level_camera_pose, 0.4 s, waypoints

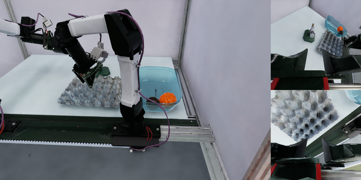R -215 423 716, 27 91 30, 69 4 -72, 55. L -423 378 1012, 94 25 23, 31 -35 -88, 53. Camera 565, 0 55 84, 100 0 0
R446606429527591530569504428055 L394594503594525523531465412053

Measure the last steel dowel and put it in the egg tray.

R435599429522591535584501445069 L394594503594525523531465412054
